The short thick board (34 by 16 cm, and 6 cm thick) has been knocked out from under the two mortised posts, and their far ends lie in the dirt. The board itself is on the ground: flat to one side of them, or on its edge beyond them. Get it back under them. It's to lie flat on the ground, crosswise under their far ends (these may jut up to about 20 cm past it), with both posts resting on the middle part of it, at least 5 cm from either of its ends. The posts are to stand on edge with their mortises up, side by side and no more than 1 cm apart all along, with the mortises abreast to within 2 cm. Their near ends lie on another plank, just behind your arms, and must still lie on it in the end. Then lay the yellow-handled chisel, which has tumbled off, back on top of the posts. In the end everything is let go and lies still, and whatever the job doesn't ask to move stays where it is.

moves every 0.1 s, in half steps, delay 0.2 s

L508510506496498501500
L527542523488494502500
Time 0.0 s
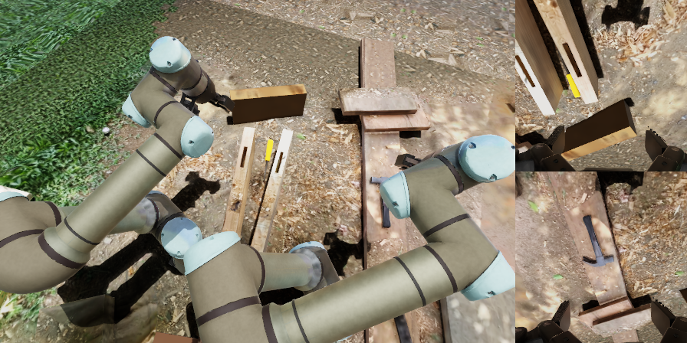C558 R608660347520587545409500541088 L470666413518589541410499543087

L553586543475488507500
L571632560463482509500
L580668566455476511500
L572690562453472512500
L559698549454470514500
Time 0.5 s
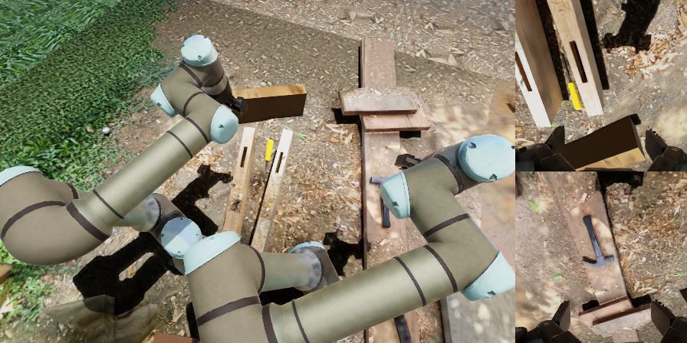C558 R608660347520587545409500541088 L480684420511596526406502535087

L544688536458472512500
L529656522466476512500
L515602512479486507500
L506544504491494503500
L503510501
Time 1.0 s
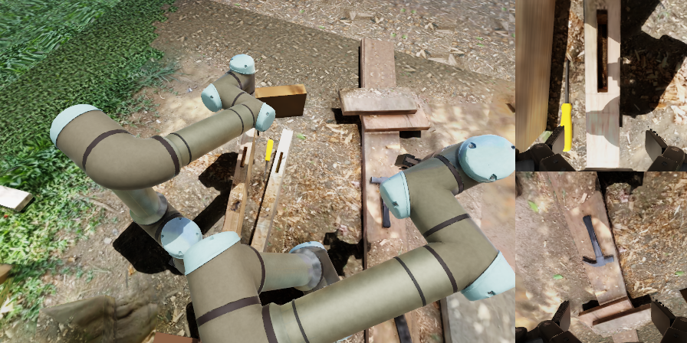C558 R608660347520587545409500541088 L491724429500600495401500515087

hold
hold
hold
L501512502500500500485
L501524502500500500485
L500532500500500500485
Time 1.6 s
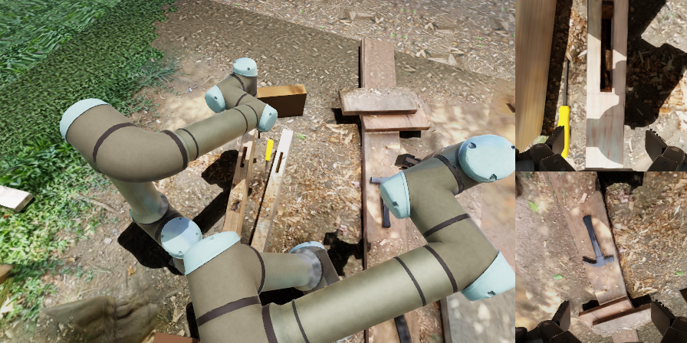C558 R608660347520587545409500541088 L492728430499600492401500513087

L499532498
L499534498
L500534500
L500526500
L499516498
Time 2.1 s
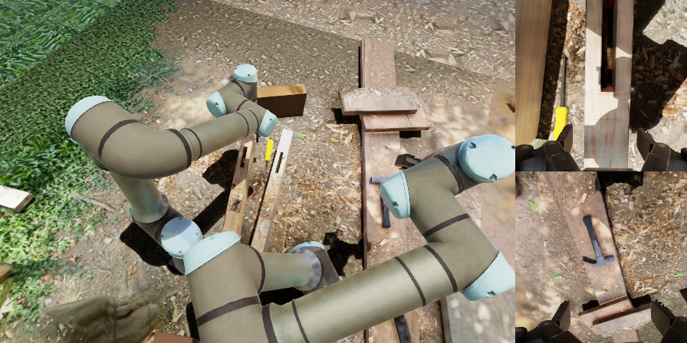C558 R608660347520587545409500541088 L492734430499600492401500513072

L499508498
L499504498
L500502500500500500460
L500500500500500500460
L500500500500500500460
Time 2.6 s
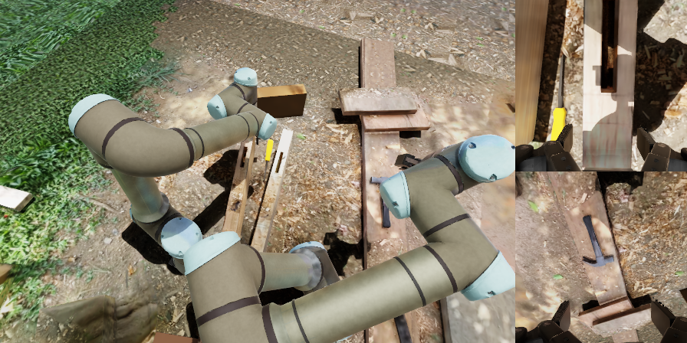C558 R608660347520587545409500541088 L492737430499600492401500513072

L499500498500500500460
L499500498500500500460
L499500498500500500460
L499500498500500500460
hold
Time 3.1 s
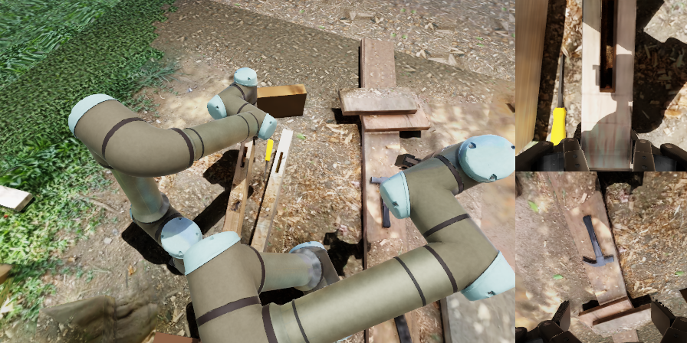C558 R608660347520587545409500541088 L492737430499600492401500513046

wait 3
L499494498
L499488498
L499478496503500501490
L501468497506500500490
L501464497506500498490
L501464496506500498490
L501464496
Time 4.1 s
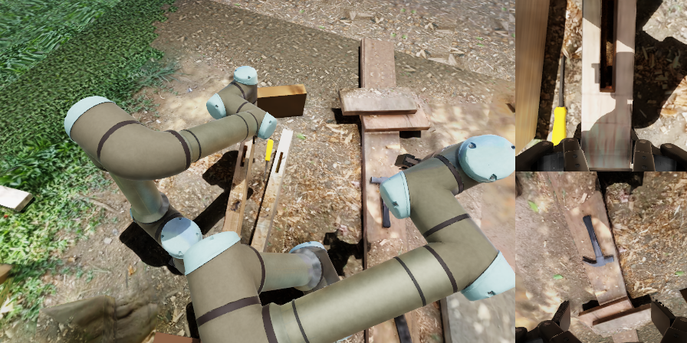C558 R608660347520587545409500541088 L492734430499600494401499513046

L501462496506500500490
L501464497506500498490
L501474497506500498490
L501474497
L501470497504500501490
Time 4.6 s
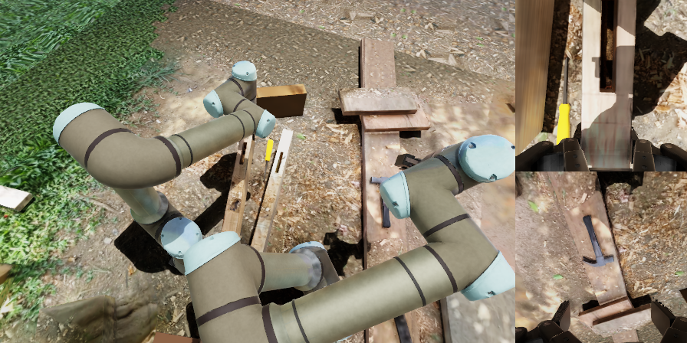C558 R608660347520587545409500541088 L491726429500600498401500513046

L501462496506500500490
L501464496506500498490
L501464496506500498490
L501464496
L501462496506500498490
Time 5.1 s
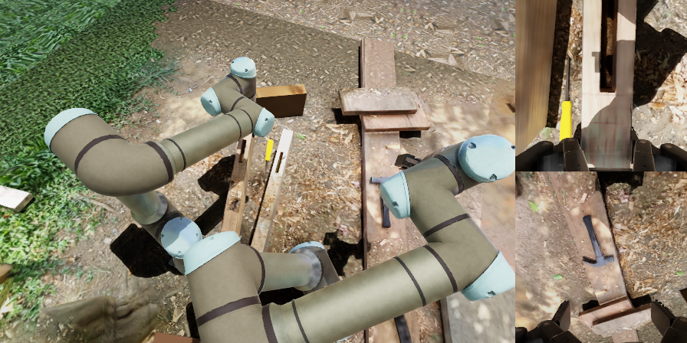C558 R608660347520587545409500541088 L491720428500600501401500513046

L501472497
L502482499
L501494502
L501494502
L503494501
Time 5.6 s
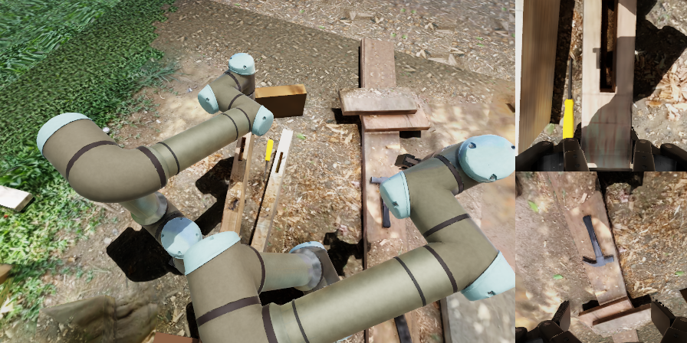C558 R608660347520587545409500541088 L491715427500600503401500513046

L503494501
L503494501
L501496502
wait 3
L497500503
L491500503
L480502505500498500490
L472504503500496500490
L467506503
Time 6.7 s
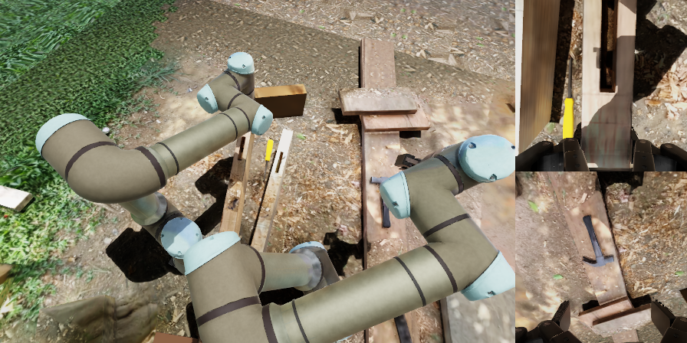C558 R608660347520587545409500541088 L490714427501600504401500512046

L465506504500496500490
L467508503498496501490
L467508503498494501490
L475506500
L484516501
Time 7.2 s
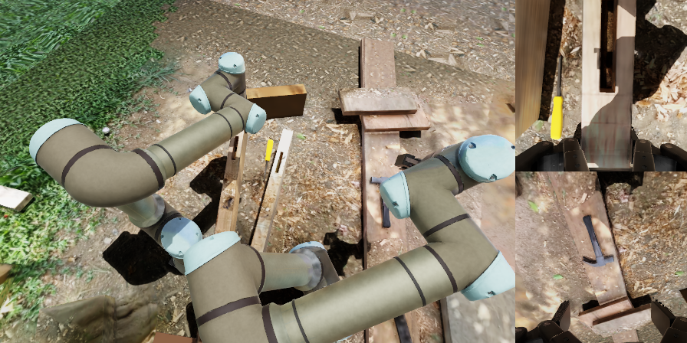C558 R608660347520587545409500541088 L483715428501600504400500509046

L491526503496500501490
L493536504494500502490
L492536503494500502490
L493536504494498500490
L491536503
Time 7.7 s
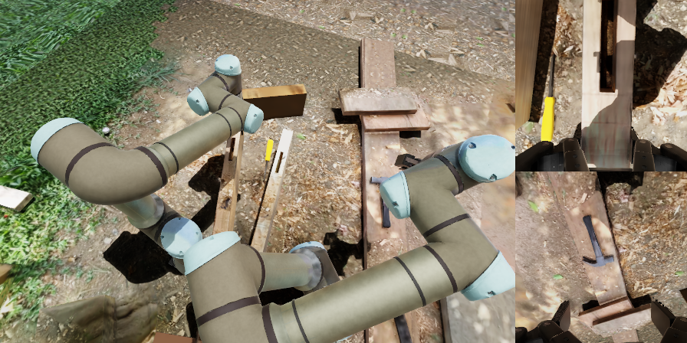C558 R608660347520587545409500541088 L480720429500600502400500508046

L494528502
L496526501496500501490
L496532501494500502490
L494538502492500501490
L494536502494500500490
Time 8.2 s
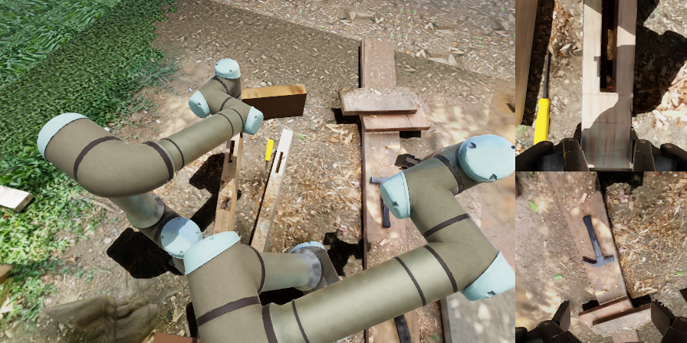C558 R608660347520587545409500541087 L479726430500600499400500507046

L494536502494500500490
L494536502494500502490
L496530501
L496524499
L497518499497500499490
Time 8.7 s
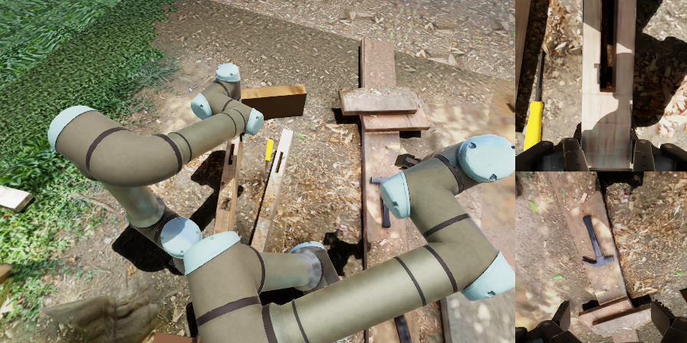C558 R608660347520587545409500541087 L478733431500600494400500506046

L497516499
L499514498
L499510498496500501524
L499506496498500501524
L499504496498500501524
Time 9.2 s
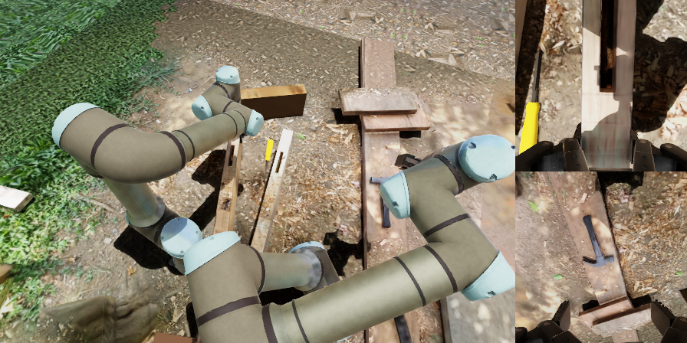C558 R608660347520587545409500541087 L478736431500600493400501507046

L499504496498500501519
L497506497499500503506
L499504496
hold
hold
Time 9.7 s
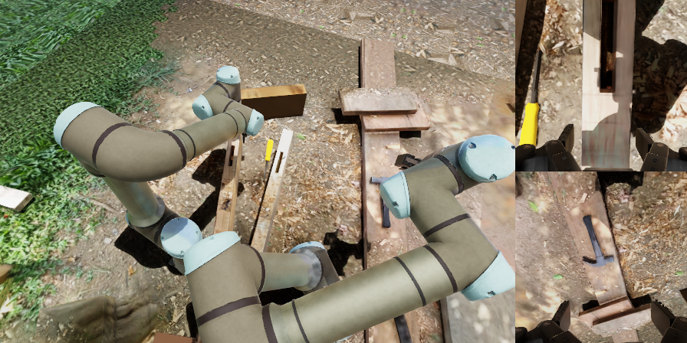C558 R608660347520587545409500541087 L478737431500600492400500506070

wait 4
L499488503
L499476503
L499466504
L501472504
L501472504
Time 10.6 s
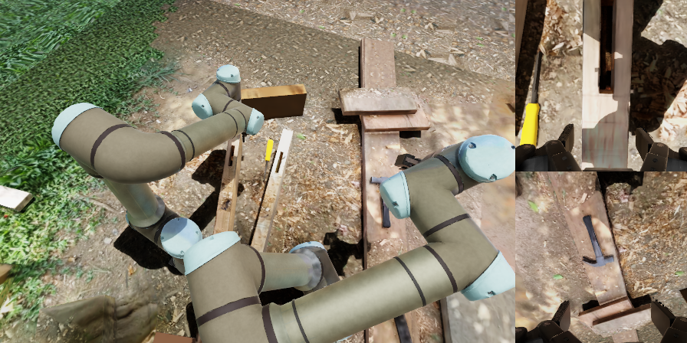C558 R608660347520587545409500541087 L478734431499600492400500507070

L499472504
L499466504
L499474504
L501472504
L499472504
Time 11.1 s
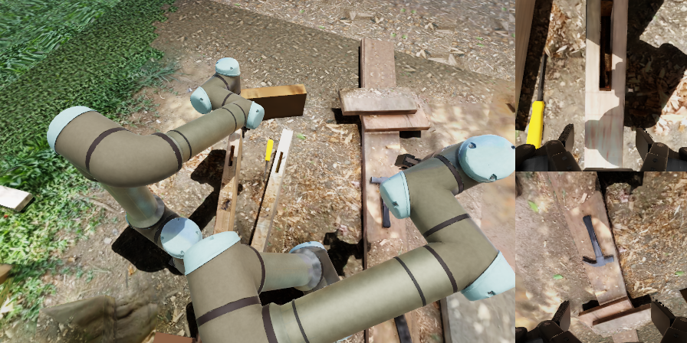C558 R608660347520587545409500541087 L478728432499600492400500506070

L499464504
L499472504
L501484504
L501496502
hold
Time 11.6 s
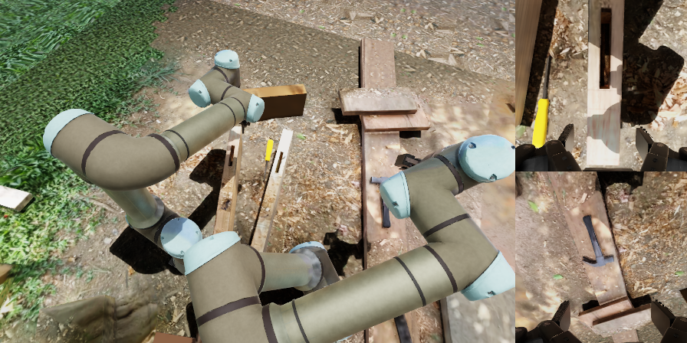C558 R608660347520587545409500541087 L478722432499600492400500506070

hold
L529502505500502500500
L604508508500510500500
L698518504500520500500
L759528483500528500500
L754532463500526500500
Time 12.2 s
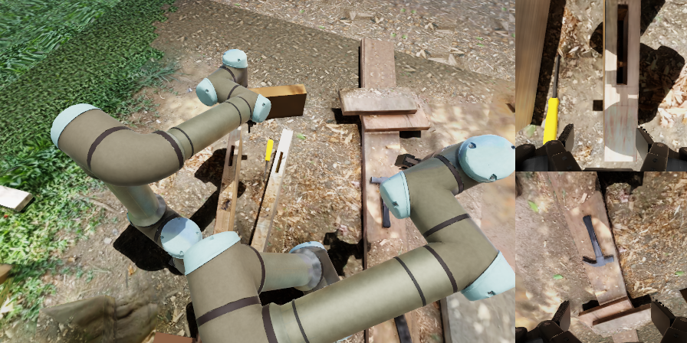C558 R608660347520587545409500541087 L489722433499600493401500510070

L683526460500518500500
L588512478500508500500
L523504494
hold
hold
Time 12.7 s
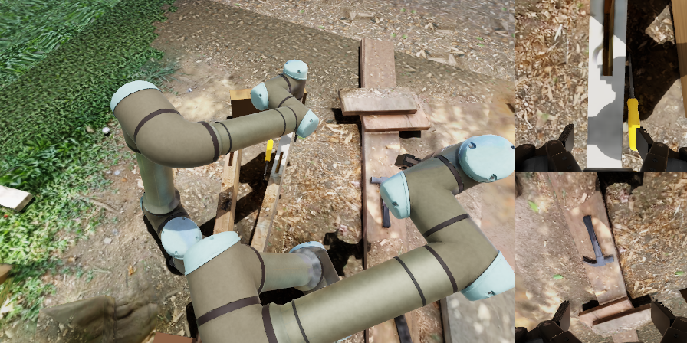C558 R608660347520587545409500541087 L530727427498600493403499525070

hold
L500514500
L500524500
L499534498
L500534500
L500534500
L500534500
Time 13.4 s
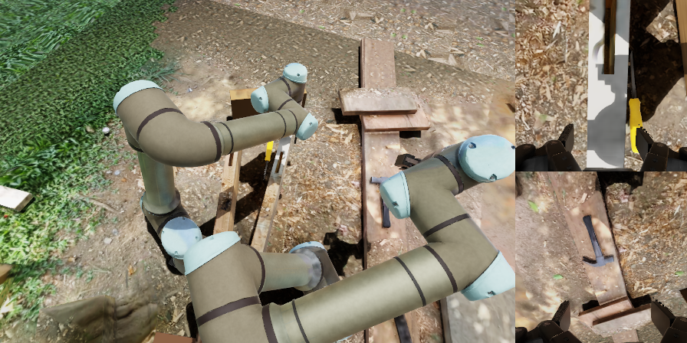C558 R608660347520587545409500541087 L530731427498600493403500525070

L499526498
L499518498
L499508498
L500504500
L500502500500500500460
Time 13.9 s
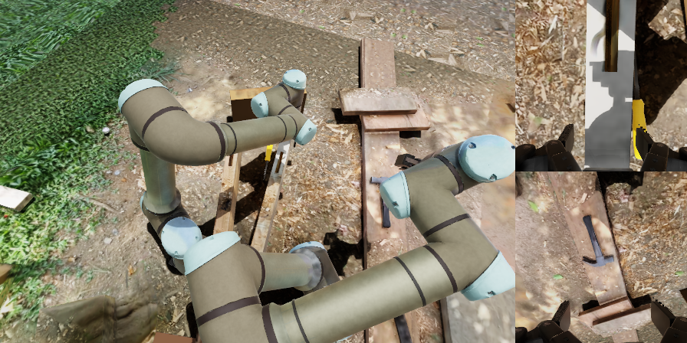C558 R608660347520587545409500541087 L530737427498600493403500525070

L500502500500500500460
L500500500500500500460
L499500498498500501460
L499500498498500501460
L499500498500500500460
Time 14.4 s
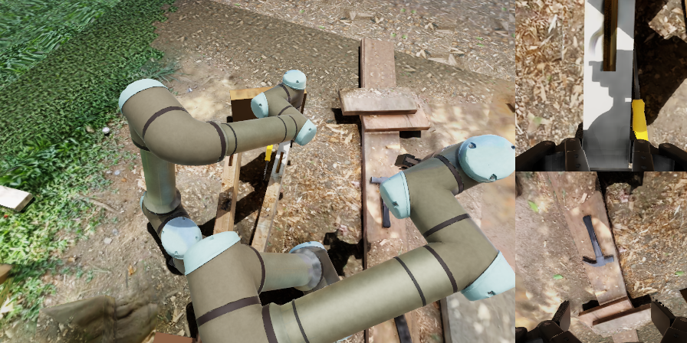C558 R608660347520587545409500541087 L530737427498600493403500525044

L500500500500500500460
hold
hold
hold
hold
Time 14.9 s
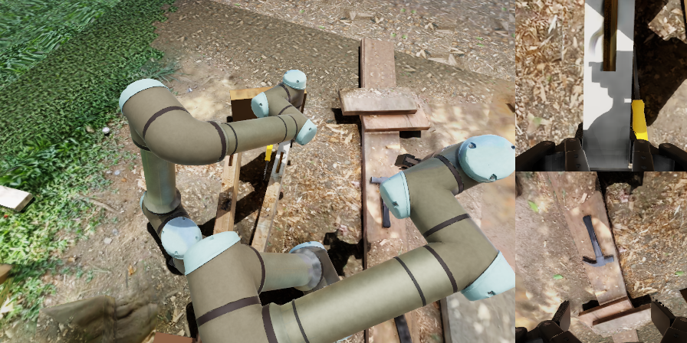C558 R608660347520587545409500541087 L530737427498600493403499525044

L499494498
L499488498502500499490
L499478498
L501468497505500496490
L501464497506500498490
L501462497508500497490
L499464498506500498490
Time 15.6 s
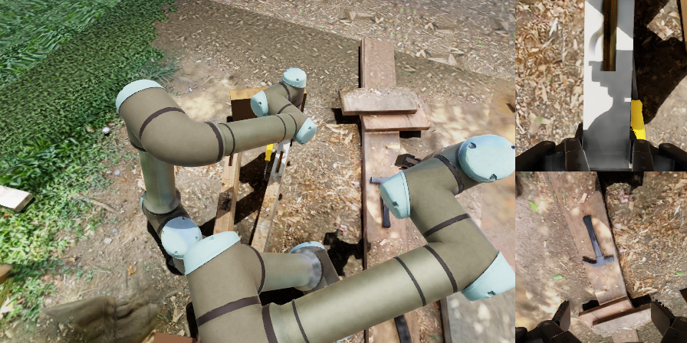C558 R608660347520587545409500541087 L530734427498600494403500525044

L501460497506500498490
L499462498506500498490
L502470499
L502472499506500498490
L501470497506500498490
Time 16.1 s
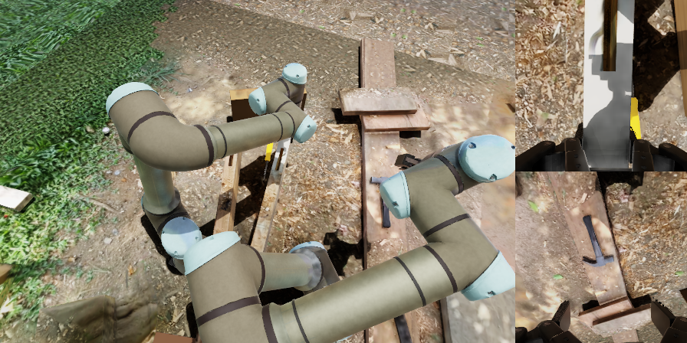C558 R608660347520587545409500541087 L530726426499600498403499525044

L501462497508500497490
L499462498506500498490
L501462497
L501460496505500496490
L501460497505500496490
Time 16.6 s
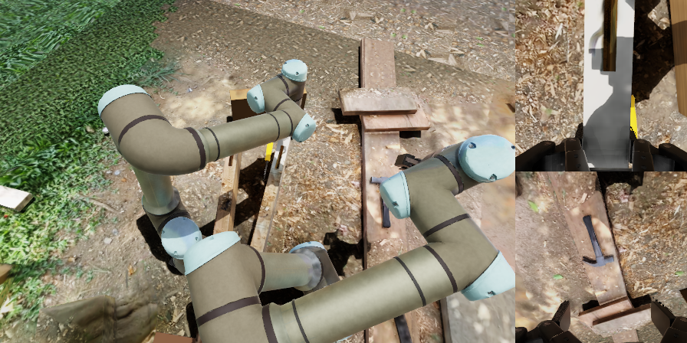C558 R608660347520587545409500541087 L529720425499600501403499525044

L501470497505500496490
L502484499
L503490501
L503494501
L503494501
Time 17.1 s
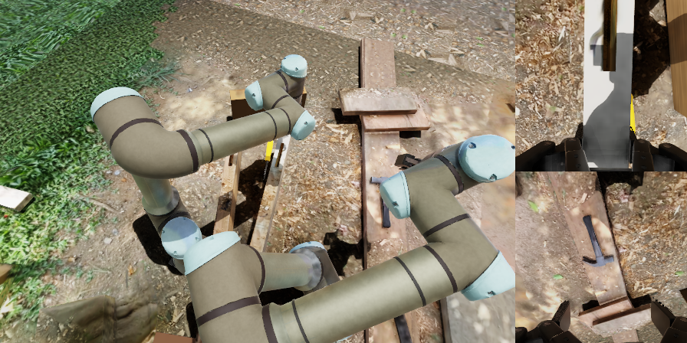C558 R608660347520587545409500541087 L529715424501600503403500525044

L503494501
L503494501
L503496501
L501496504
L501498504
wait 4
L494500502
L491500503
L480500505500498500490
L472502505501496502490
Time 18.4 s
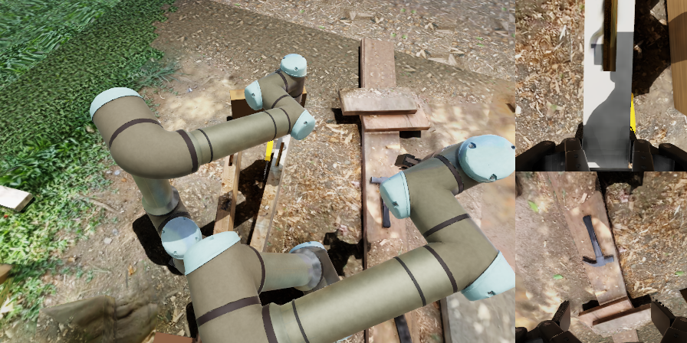C558 R608660347520587545409500541087 L529714425501600504403500525044

L466504505
L465504504498496501490
L465504504498496501490
L465504504498494501490
L473504501
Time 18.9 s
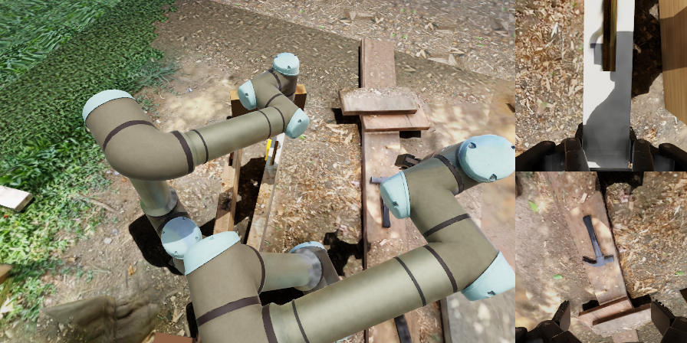C558 R608660347520587545409500541087 L523714427501600504402500522044

L473504501
L473504501498498501490
L466506501498496501490
L466504501
L465504502498496501490
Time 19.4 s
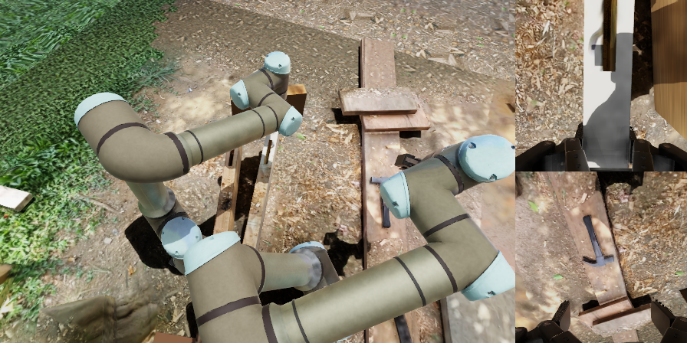C558 R608660347520587545409500541087 L517715428501600504402500519044

L465504502498496501490
L473506501
L475506500500496500490
L473506501
L465506502498496501490
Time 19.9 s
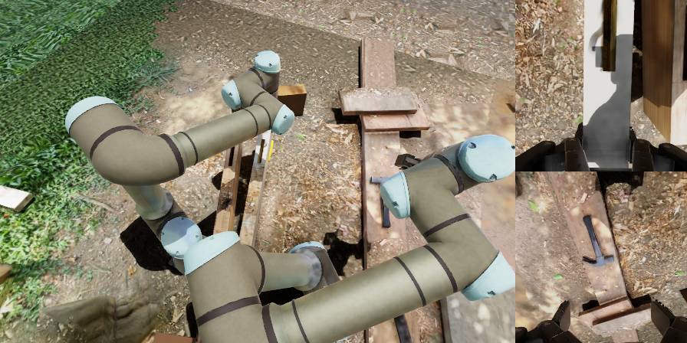C558 R608660347520587545409500541087 L510715429501600504401500516044

L466508501498496501490
L466508499498496501490
L466508499498496501490
L474506498
L485516499496498501490
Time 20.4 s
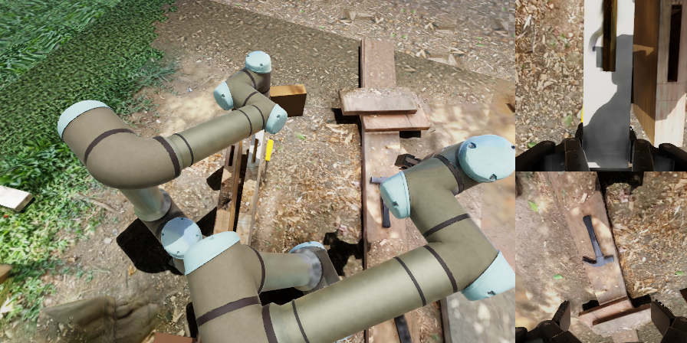C558 R608660347520587545409500541087 L503716430501600504401500512044

L492526501494498502490
L492536501494498502490
L492538501494500502490
L494536500494500500490
L492538501494500500490
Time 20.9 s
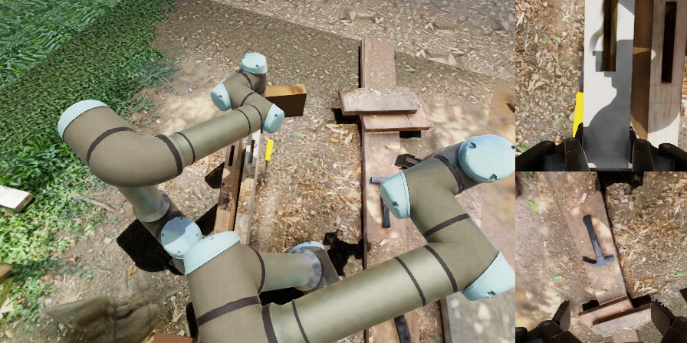C558 R608660347520587545409500541087 L500720431500600502401500511044

L494530500
L496530499494500502490
L496532499494500502490
L496538499492500503490
L496536499494500500490
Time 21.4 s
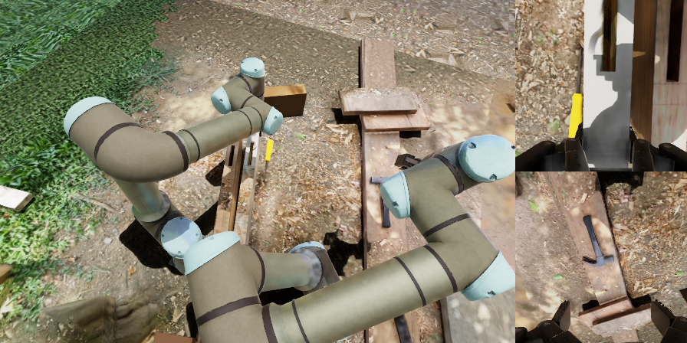C558 R608660347520587545409500541087 L499726432500600499401500510044

L496538499492500501490
L496536499494500500490
L495530498494500502490
L497522497
L497520497
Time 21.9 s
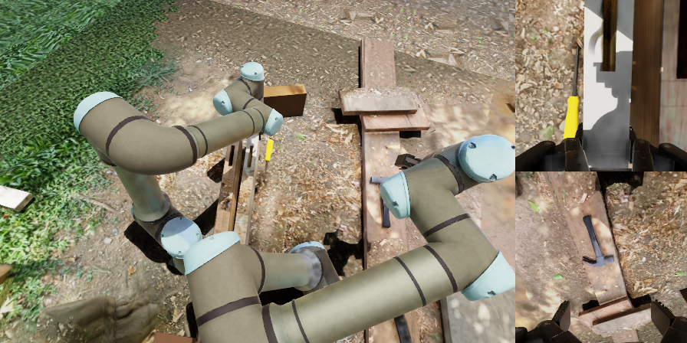C558 R608660347520587545409500541087 L498733433500600495400500510044

L499518496496500501490
L498516494
L498510494496500501524
L498506494496500501524
L498506494496500501524
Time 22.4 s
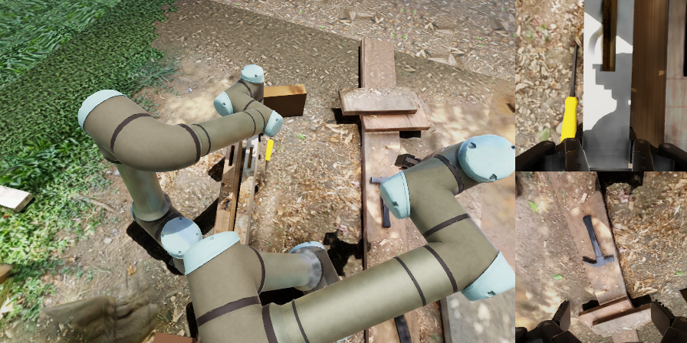C558 R608660347520587545409500541087 L498736434499600494400500510044

L498506494498500501519
L498508494498500501506
L498506494
hold
hold
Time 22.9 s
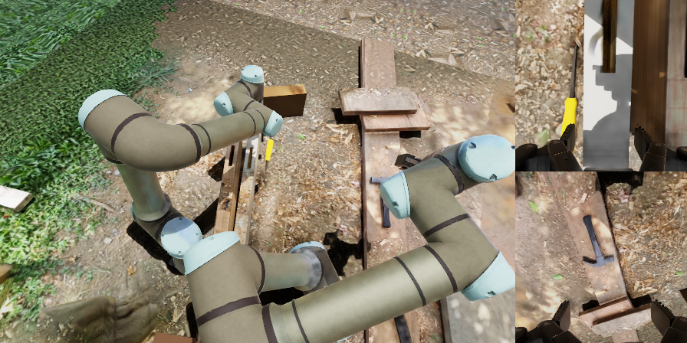C558 R608660347520587545409500541087 L498737433499600493400500510067

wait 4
L501488502
L501476502
L501464504
L499470504
L499470504
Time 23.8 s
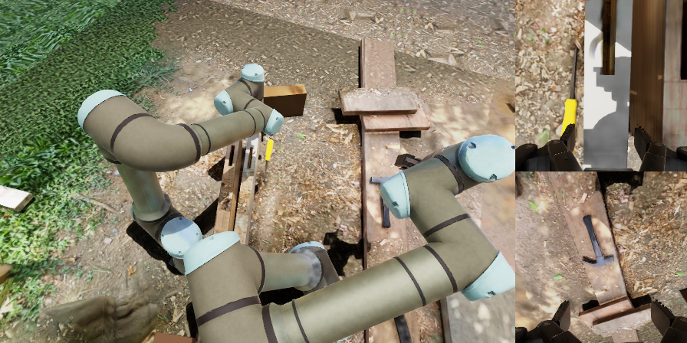C558 R608660347520587545409500541087 L497735433499600492400500510067

L499468504
L501462504
L501470504
L499470504
L499470504
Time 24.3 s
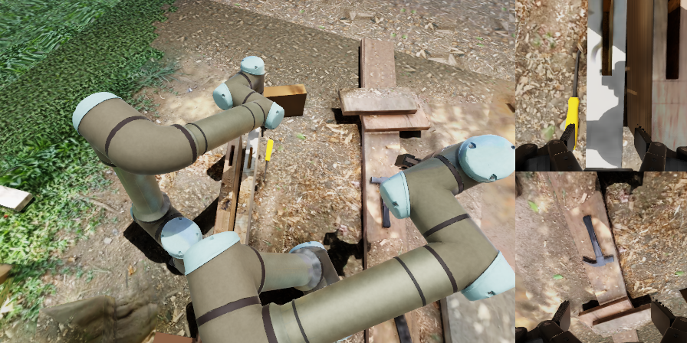C558 R608660347520587545409500541087 L497728433499600492400500510067

L500464506
L501470504
L499480504
L499492503
hold
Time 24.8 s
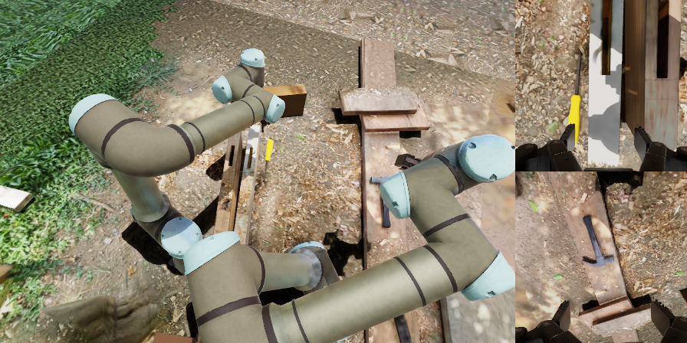C558 R608660347520587545409500541087 L498722434499600492400500510067

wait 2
L501498504
L506496513502506499500
L510494524502514499500
L515494537501524497500
L519494549501530497500
L523496560501538497500
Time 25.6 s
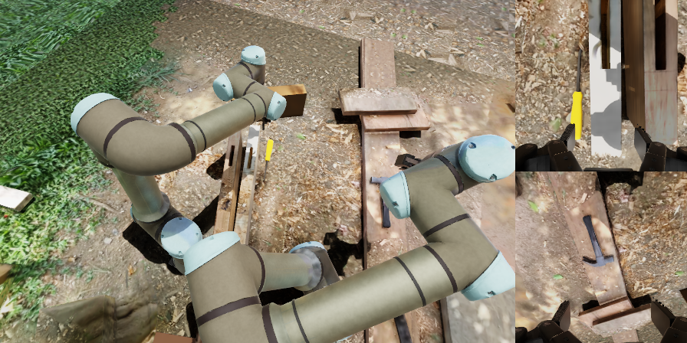C558 R608660347520587545409500541087 L499721437499600493401500515067

L525496567501542497500
L526498576501546497500
L527500579501548497500
L527502584504552499500
L526504586504554499500
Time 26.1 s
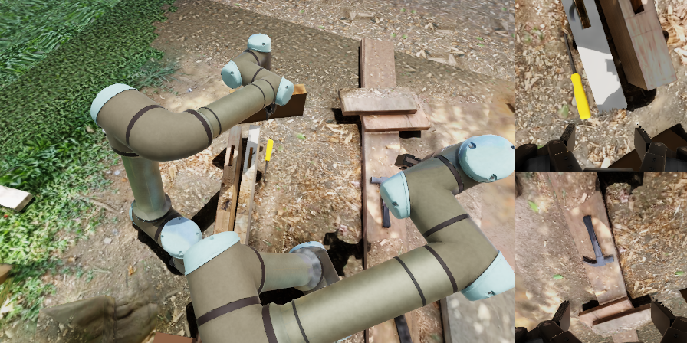C558 R608660347520587545409500541087 L504719452500600495411502546067

L524508589504556499500
L522512588501556497500
L519514586502554499500
L517516581502550499500
L515516575502548499500
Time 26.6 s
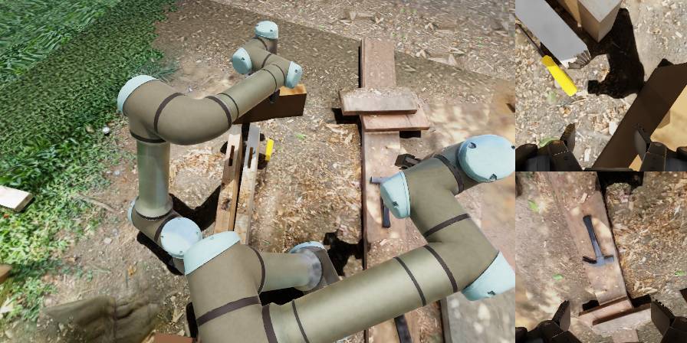C558 R608660347520587545409500541087 L510720472500600497439502579067

L511518568502546499500
L509518563502542499500
L506518553502534499500
L504514543502528499500
L502512531500520500500
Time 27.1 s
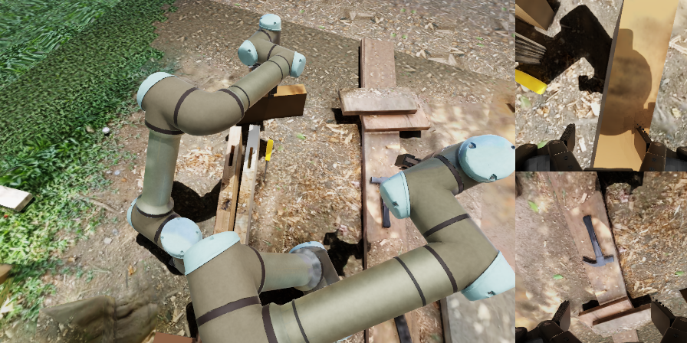C558 R608660347520587545409500541087 L513724488500600499472501596067

L500508519501514502500
L499506509
L499504503
hold
hold
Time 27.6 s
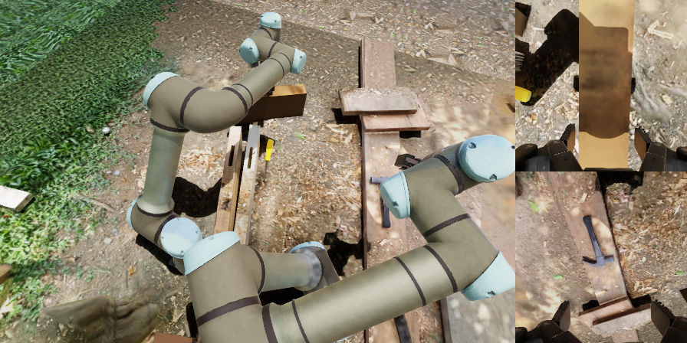C558 R608660347520587545409500541087 L514725494500600500484500599067

hold
hold
L501506497500500500520
L501510497500498500520
L499522496500498500520
L499528498500500500507
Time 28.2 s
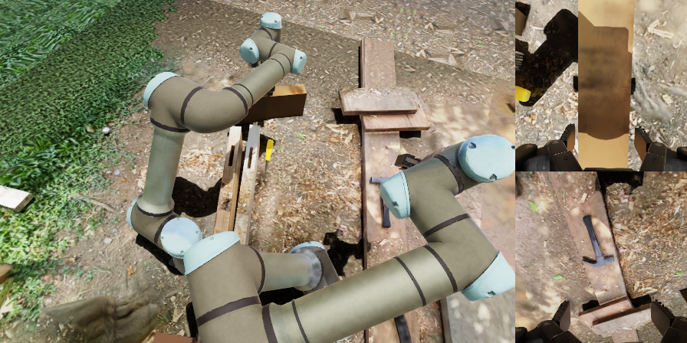C558 R608660347520587545409500541087 L514726494500600500484500599074

L499534498
L499530498
L499528498
L499524498
L500518500
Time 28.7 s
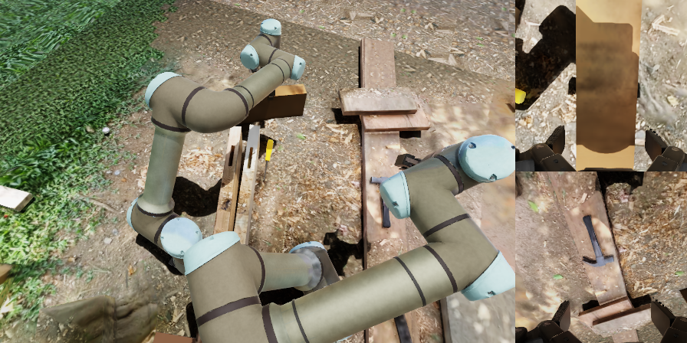C558 R608660347520587545409500541087 L514732493500600500484500599087

L497512499
L497512499
L497508499
L500504500
L499502498500498500460
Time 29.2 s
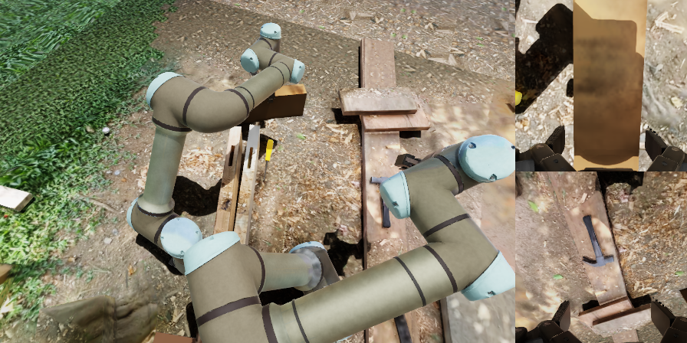C558 R608660347520587545409500541087 L514735493500600500484500599087

L499502498500498500460
L497502499500500500460
L500498500500500500460
L499498498498500501460
L500498500500500500460
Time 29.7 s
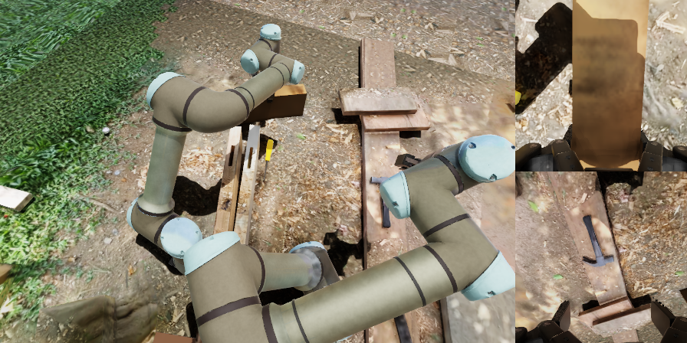C558 R608660347520587545409500541087 L514736493500600500484500599063

L501498502499500498460
hold
hold
hold
hold
